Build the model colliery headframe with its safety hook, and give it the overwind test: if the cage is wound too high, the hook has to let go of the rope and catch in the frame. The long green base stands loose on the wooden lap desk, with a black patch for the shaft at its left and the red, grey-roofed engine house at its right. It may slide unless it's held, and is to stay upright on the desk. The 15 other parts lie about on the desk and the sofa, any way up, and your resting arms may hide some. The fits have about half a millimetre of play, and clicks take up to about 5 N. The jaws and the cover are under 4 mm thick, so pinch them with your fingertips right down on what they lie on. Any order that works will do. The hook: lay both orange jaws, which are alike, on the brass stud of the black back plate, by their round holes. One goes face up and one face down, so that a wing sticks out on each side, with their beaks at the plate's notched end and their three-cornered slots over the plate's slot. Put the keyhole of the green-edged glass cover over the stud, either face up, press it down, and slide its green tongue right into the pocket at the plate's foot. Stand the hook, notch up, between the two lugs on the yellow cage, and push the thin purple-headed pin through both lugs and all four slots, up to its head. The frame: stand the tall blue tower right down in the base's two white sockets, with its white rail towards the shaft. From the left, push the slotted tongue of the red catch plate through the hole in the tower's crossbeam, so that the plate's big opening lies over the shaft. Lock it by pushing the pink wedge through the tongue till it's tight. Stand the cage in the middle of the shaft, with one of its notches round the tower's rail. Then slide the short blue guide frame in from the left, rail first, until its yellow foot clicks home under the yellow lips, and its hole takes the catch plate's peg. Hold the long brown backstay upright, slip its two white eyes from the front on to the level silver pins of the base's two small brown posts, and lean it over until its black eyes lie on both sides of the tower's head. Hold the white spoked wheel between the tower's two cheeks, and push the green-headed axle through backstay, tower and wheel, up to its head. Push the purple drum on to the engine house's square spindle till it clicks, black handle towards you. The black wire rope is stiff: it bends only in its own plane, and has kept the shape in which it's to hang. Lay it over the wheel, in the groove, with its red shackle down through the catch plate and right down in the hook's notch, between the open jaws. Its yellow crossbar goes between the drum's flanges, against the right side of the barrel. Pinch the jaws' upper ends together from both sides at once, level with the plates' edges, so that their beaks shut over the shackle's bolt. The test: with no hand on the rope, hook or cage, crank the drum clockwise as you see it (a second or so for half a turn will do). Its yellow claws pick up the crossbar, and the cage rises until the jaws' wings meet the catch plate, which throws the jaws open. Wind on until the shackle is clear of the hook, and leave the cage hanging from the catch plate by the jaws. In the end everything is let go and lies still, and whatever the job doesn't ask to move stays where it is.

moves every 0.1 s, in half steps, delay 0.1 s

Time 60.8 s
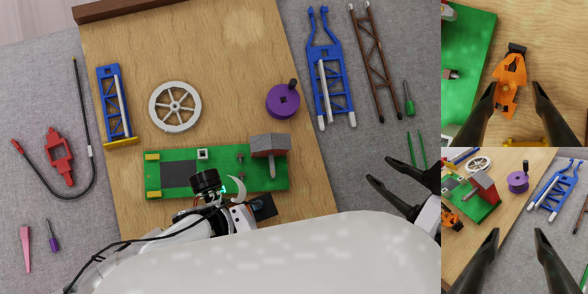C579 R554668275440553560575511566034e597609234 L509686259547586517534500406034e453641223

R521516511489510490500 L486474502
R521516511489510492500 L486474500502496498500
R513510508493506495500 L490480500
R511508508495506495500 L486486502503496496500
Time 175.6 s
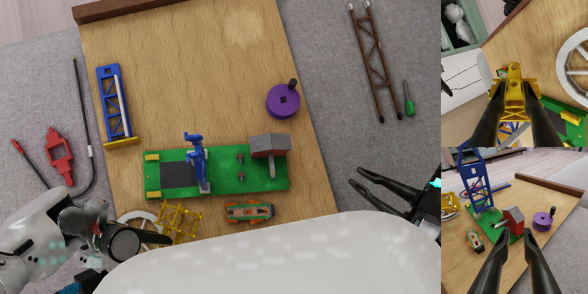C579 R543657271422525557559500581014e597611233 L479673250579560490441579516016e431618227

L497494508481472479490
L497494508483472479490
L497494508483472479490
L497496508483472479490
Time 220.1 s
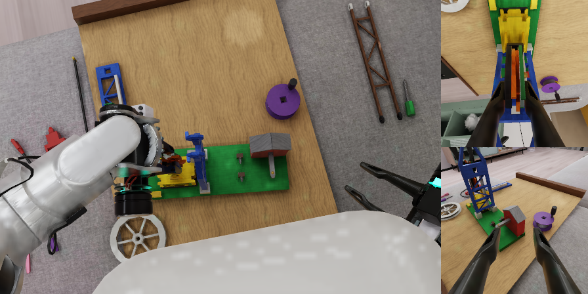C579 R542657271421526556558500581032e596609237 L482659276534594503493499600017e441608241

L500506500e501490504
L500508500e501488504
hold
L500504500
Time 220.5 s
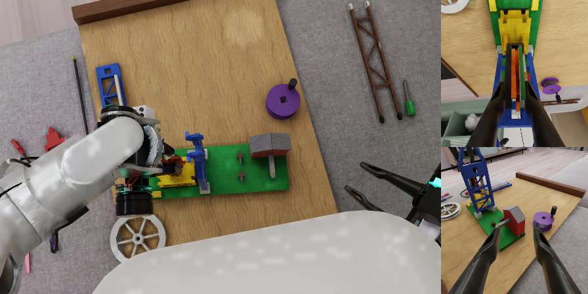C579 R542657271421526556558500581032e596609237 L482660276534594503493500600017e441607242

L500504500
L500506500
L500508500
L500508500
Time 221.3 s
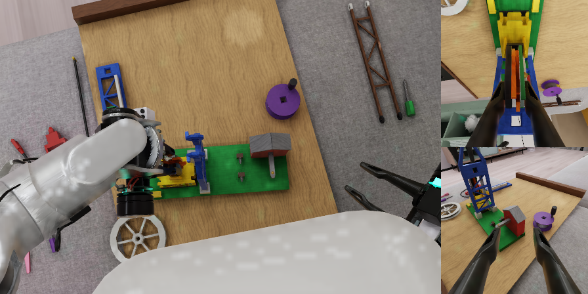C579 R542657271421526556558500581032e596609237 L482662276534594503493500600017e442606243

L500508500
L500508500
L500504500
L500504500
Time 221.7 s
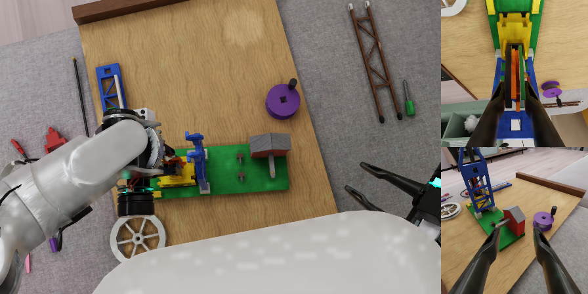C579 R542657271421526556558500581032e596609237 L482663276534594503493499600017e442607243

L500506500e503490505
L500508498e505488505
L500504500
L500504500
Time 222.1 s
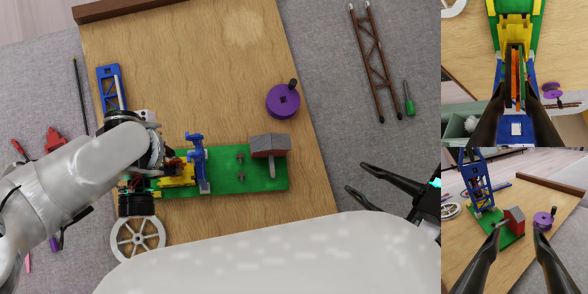C579 R542657271421526556558500581032e596609237 L482664276534594503493500600017e443606243

L500504502
L500506500
L500506498
L500506500
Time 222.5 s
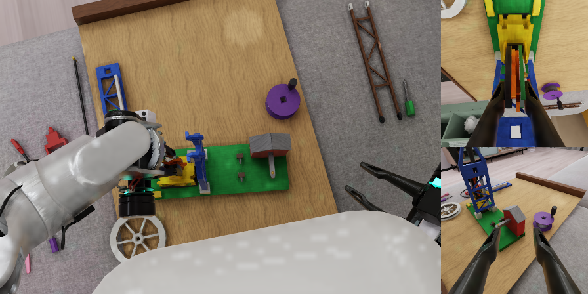C579 R542657271421526556558500581032e596609237 L482665276534594503493499600017e443606243

L500506500
L500504498e505492505
Le503490505
hold
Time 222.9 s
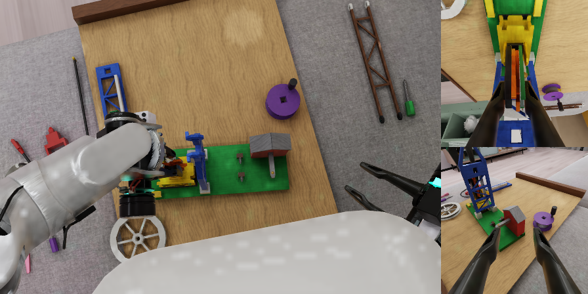C579 R542657271421526556558500581032e596609237 L482665276534594503493499600017e444606244

hold
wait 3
L500500500500502500514
L500500500500502500509
L500500502500500500507
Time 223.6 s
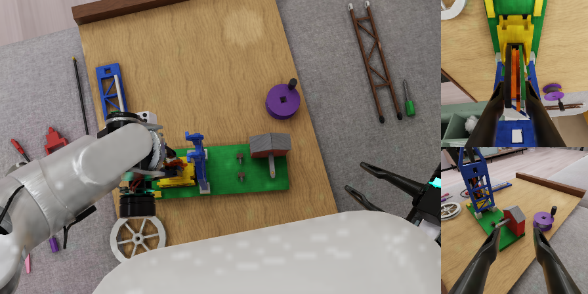C579 R542657271421526556558500581032e596609237 L482665275534594503494500600022e444605244

hold
hold
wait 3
L496490499
L492480499
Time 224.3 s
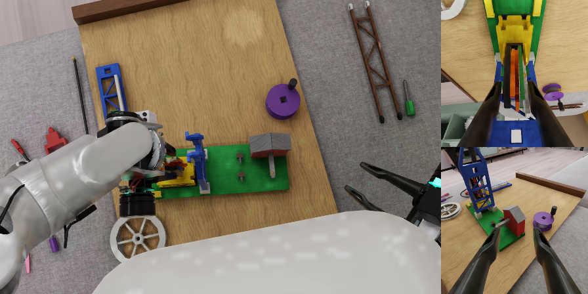C579 R542657271421526556558500581032e596609237 L482665276534594503494500600026e444605244

L486462500
L482448499
L484428502
L490416500
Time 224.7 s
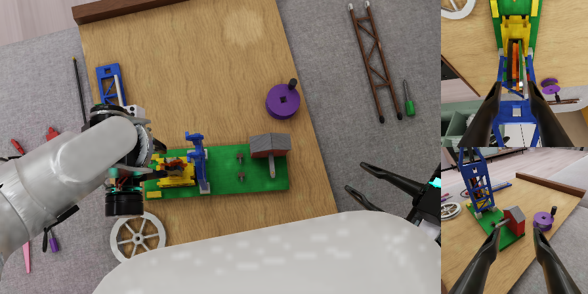C579 R542657271421526556558500581032e596609237 L479656275534594502494500600026e441599242

L496400501
L498392502
L499388504504500501505
L500388502504500501505
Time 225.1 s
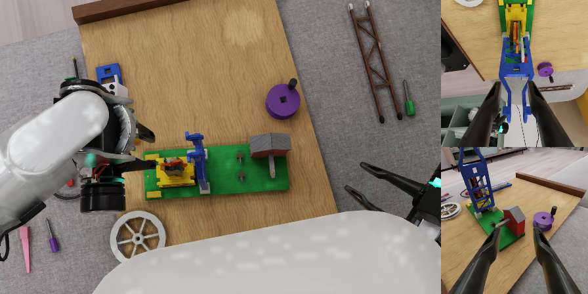C579 R542657271421526556558500581032e596609237 L478636275534594502494501600027e439588239

L500432502
L500480502
hold
hold
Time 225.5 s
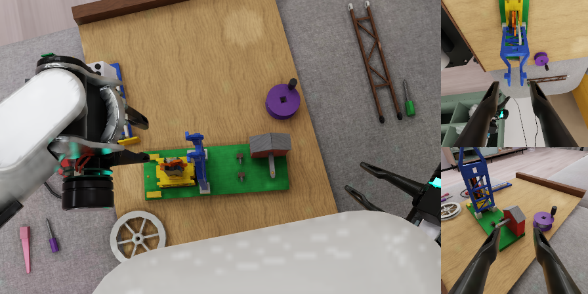C579 R542657271421526556558500581032e596609237 L478625275534594503494499600030e440581237

L498476500
L498450500
L500464502
L502492502
hold
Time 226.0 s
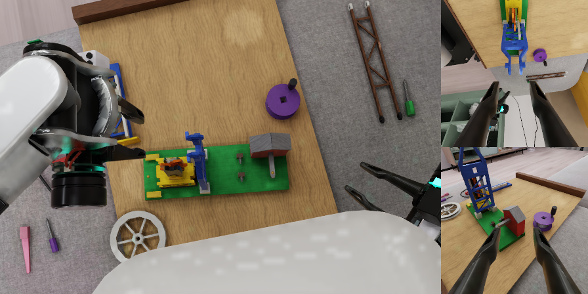C579 R542657271421526556558500581032e596609237 L478618275534594503494499600030e440580237

hold
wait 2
L503498496495500493500
L507498495492498487500
L511498494485496476500
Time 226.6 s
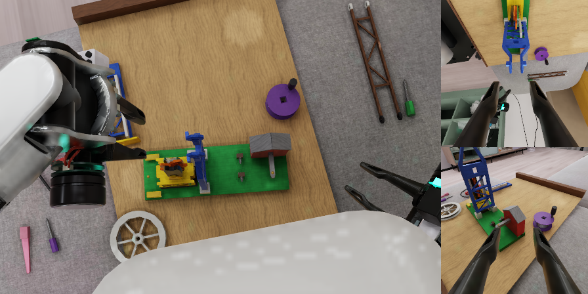C579 R542657271421526556558500581032e596609237 L478618275537593501494501600030e439583237

L513494492480496469500
L513496492479494464500
L513496492481494467500
L512494490481496467500
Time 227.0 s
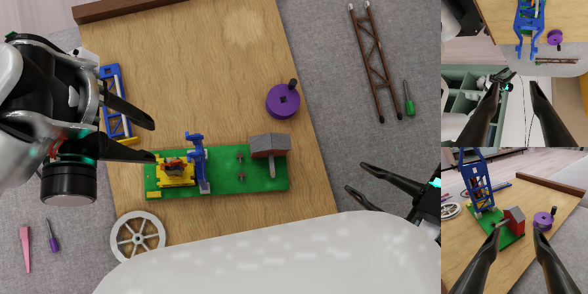C579 R542657271421526556558500581032e596609237 L482617273556582491492516598030e437590238

L514494490481496467500
L513494492481494467500
L511494492481494467500
L509494493480494469500
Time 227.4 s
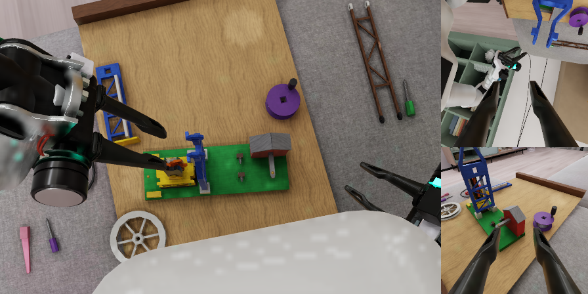C579 R542657271421526556558500581032e596609237 L485615271575564483495531595030e436596238

L509494495478494468500
L507492497479494466500
L506492499481492467500
L504494501480492469500
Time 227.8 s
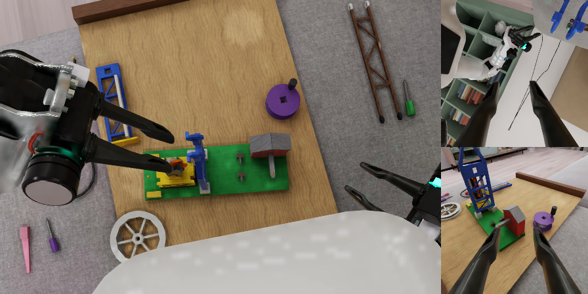C579 R542657271421526556558500581032e596609237 L487614270589541478500546589030e435602237

L502494500478492470500
L500492502478490470500
L497492504478490468500
L495492507478490468500e503538492
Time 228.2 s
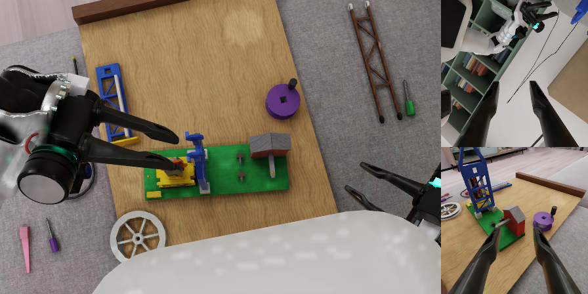C579 R542657271421526556558500581032e596609237 L487612270596517480507558581030e434607236

L495492509478488470500e505540493
L495492509478488470500
L493492509478488470500
L490492511478488470500
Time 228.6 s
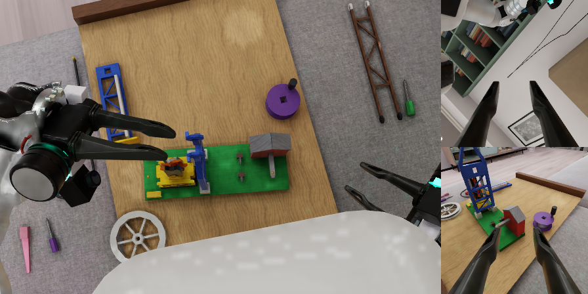C579 R542657271421526556558500581032e596609237 L486610272599492487515567573030e435614234

L490492513478488470500
L488496512476488472500e510540487
L486498512476488472500e513544484
L486500512478486470500
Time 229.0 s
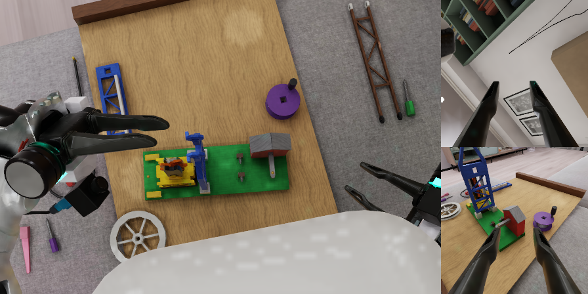C579 R542657271421526556558500581032e596609237 L484608275595470499524574563030e435620232

L486498514478486472500
L483502516476488472500
L480504515476488472500e513534482
L480508515476486474500e515536480
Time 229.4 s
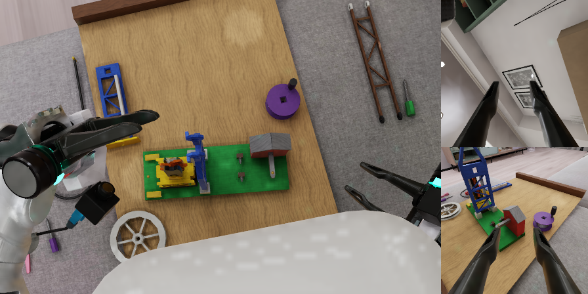C579 R542657271421526556558500581032e596609237 L480608278587452515534578553030e436625229

L480508515476486472500
L477510517476486474500
L477510517477486476500
L486508510486492486500
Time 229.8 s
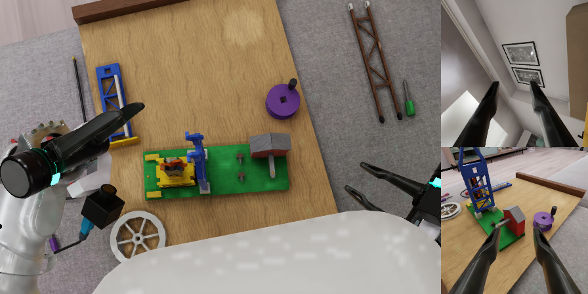C579 R542657271421526556558500581032e596609237 L476609281573441533544579543030e438631225

L486508510486494486500
L480510513481490481500e514522486
L482512511484490485500e514522486
L482512511484490483500
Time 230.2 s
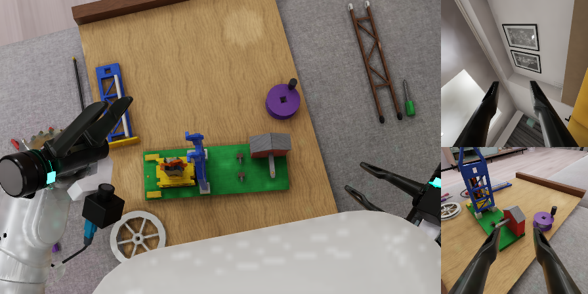C579 R542657271421526556558500581032e596609237 L472611284564437544551578537030e440633222

L480512515481490481500
L484512512484492483500
L482512509484492485500
L480514511480490483500
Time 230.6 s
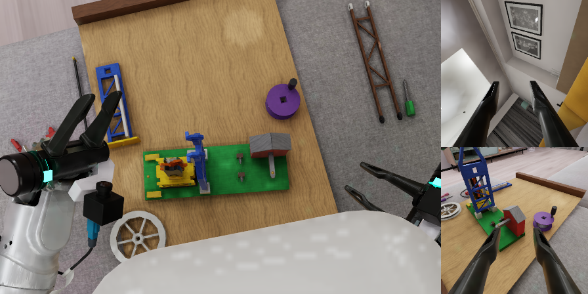C579 R542657271421526556558500581032e596609237 L468613287552436556558575532030e441636220

L482514509484490485500
L483516508484490485500
L480518509482490483500
L483518508484492483500
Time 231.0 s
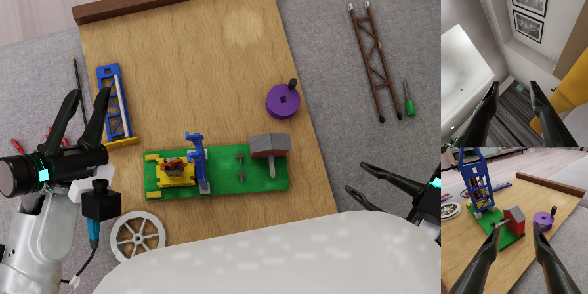C579 R542657271421526556558500581032e596609237 L464617289540438568564572527030e441637218

L483518508484492483500
L483520508482490483500
L483520506482490485500
L483522506482492485500
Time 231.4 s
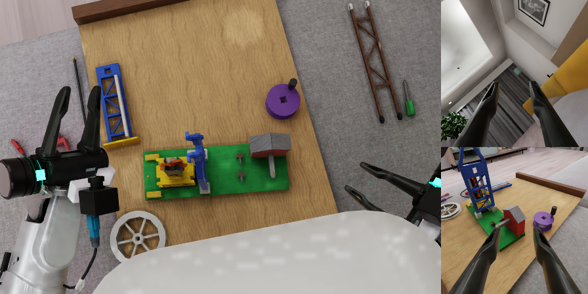C579 R542657271421526556558500581032e596609237 L460621291528443578570567524030e442639215

L481524505482492485500
L483524504482492485500
L490514502489494490500
L490514502489494490500
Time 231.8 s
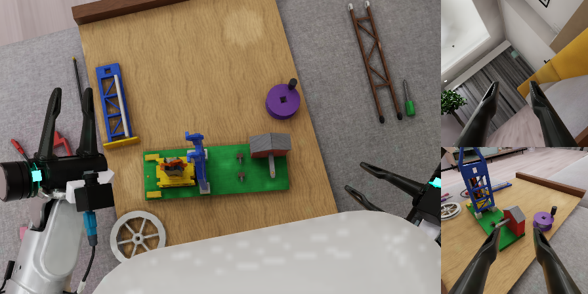C579 R542657271421526556558500581032e596609237 L456625292517451586576562520030e443640213

L485520504486492488500
L486524502484492485500
L490518500489496490500
L490518500489496490500
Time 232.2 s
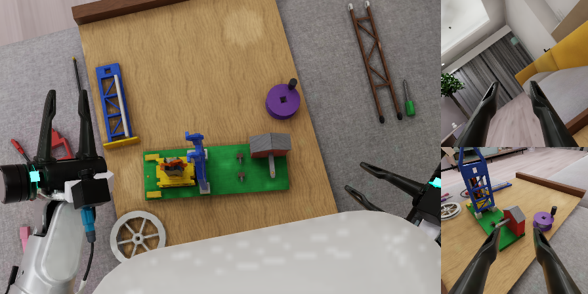C579 R542657271421526556558500581032e596609237 L453629292509458590580557519030e443641211

L486524502486492488500
L486526502484492487500
L488520500487494490500
L488520500487494490500
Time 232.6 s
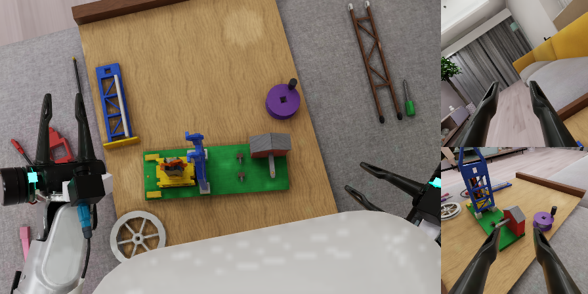C579 R542657271421526556558500581032e596609237 L450634293501467594583553518030e444641210

L486524502486494488500
L486524502484492485500e511508494
L488522500487494490500e511508494
L490520500489494490500
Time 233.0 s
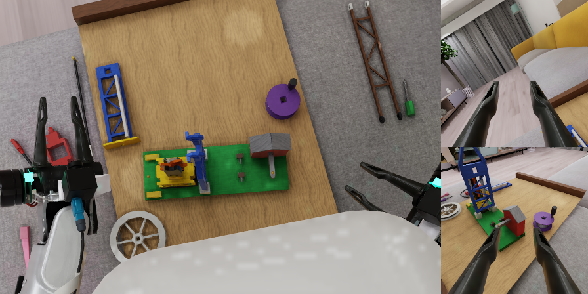C579 R542657271421526556558500581032e596609237 L447638293493477597587547517030e445642209

L486526500486492488500
L486526500484492485500
L490522500487494490500
L490520499487496490500
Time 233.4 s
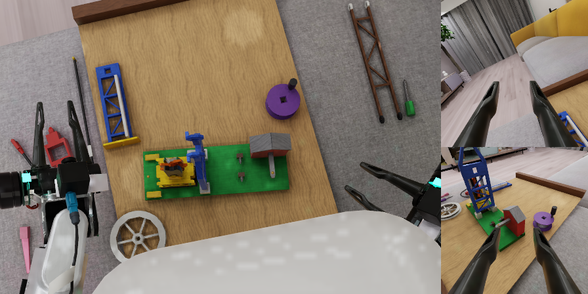C579 R542657271421526556558500581032e596609237 L445643293486488598589541518030e446643208

L488526496484494487500
L488526496484492487500
L490522497487494490500
L491520495490494488500
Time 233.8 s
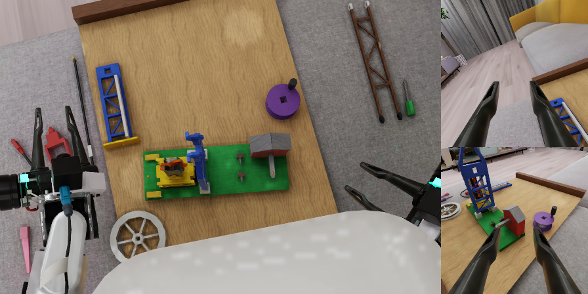C579 R542657271421526556558500581032e596609237 L442648293481500598592536518030e447643207

L491526495486494488500
L491528495486494488500
L493522495488494488500
L495524493488494488500
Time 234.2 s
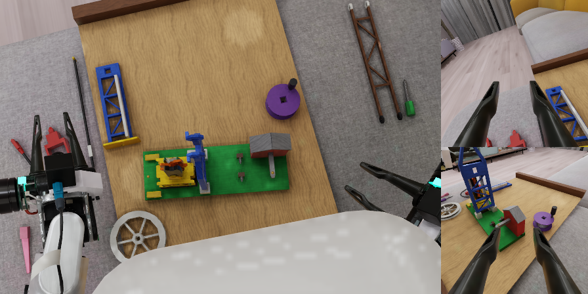C579 R542657271421526556558500581032e596609237 L440654291477511597594529519030e447644207

L495524491486494488500
L492528489486494488500
L493524491487494490500
L495526491485494490500
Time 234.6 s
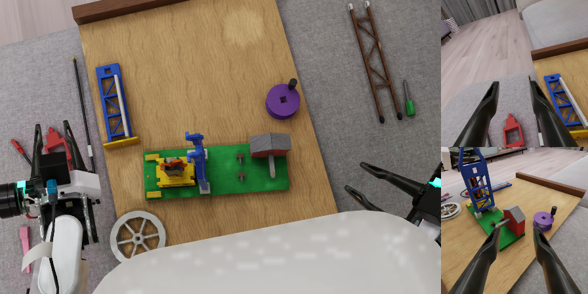C579 R542657271421526556558500581032e596609237 L439659290474523594595523521030e448644206

L496526489486494488500
L494526487488494488500
L496526489488494488500
L496526489486494488500
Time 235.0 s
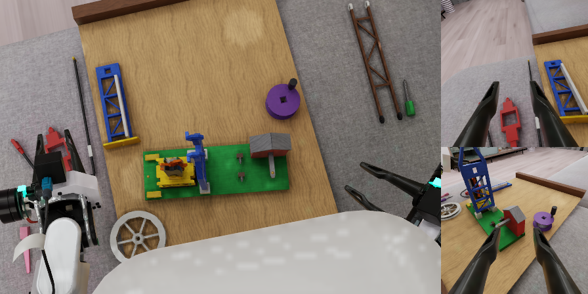C579 R542657271421526556558500581032e596609237 L437665287472534590596517523030e448644205

L496526487486492488500
L494526487486492488500
L496526489488494488500
L496526489488494488500
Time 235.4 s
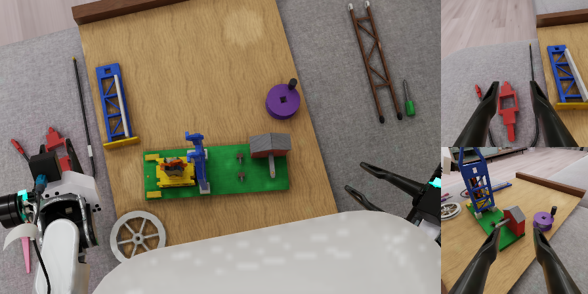C579 R542657271421526556558500581032e596609237 L436670285471546584596511526030e449645205

L496528487486494488500
L496528487486494488500
L496526489486494488500
L499514494493498493500
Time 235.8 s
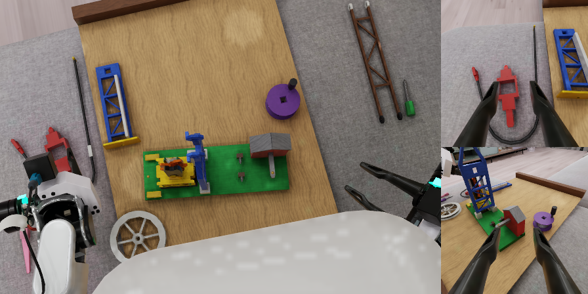C579 R542657271421526556558500581032e596609237 L435676282472557577595506530030e449645205

L499512496495498495500
L497518491491496493500
L497518491489496490500
L497514493491496493500
